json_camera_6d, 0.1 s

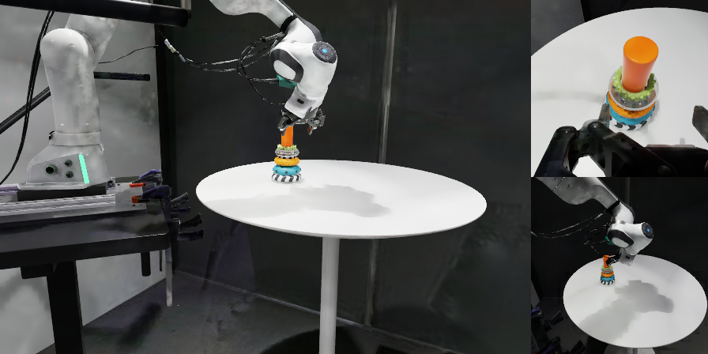R 99 -144 1352, -16 52 84, 97 -7 23, 88. Camera 345, 0 -97 -23
{"arm": {"position": [0.099, -0.144, 1.352], "rotation": [-0.172, -0.853, 0.492, 0.972, -0.066, 0.226], "gripper": 0.088}}

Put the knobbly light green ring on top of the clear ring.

{"arm": {"position": [0.091, -0.147, 1.348], "rotation": [-0.162, -0.846, 0.508, 0.971, -0.047, 0.233], "gripper": 0.088}}
